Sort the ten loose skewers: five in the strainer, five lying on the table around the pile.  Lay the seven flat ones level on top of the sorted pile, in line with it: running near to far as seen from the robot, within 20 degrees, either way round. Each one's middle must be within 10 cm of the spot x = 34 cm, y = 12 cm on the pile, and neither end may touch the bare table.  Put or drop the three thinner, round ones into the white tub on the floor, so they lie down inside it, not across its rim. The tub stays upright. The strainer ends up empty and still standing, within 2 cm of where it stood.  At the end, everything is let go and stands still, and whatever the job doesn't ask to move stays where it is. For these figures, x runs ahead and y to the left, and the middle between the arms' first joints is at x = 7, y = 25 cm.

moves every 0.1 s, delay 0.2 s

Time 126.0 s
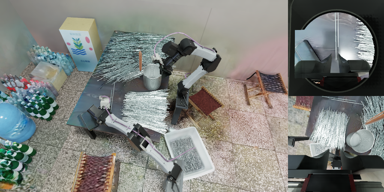C556 R530703431439578486484505599039 L434763392496567574600505501023

R495496507503502501500 L499497500
R496497505 L499498500
R498498503 L499497500
L499498500
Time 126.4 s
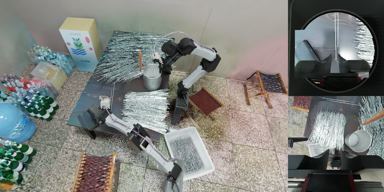C556 R528702433438578490486502599039 L434763392496567574600505500023

L499497500
L499498500
L499498500
L500503503500499500500
L501508506
L501514508500498500500
L503521507
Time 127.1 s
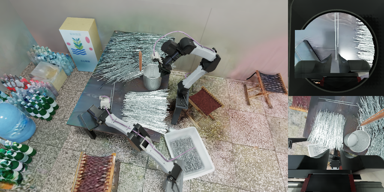C556 R528702434438578491487501599039 L434763392496567574600506500023

L505530502498497497500
L506539496496497495500
L506538493495497494500
L504534493496497495500
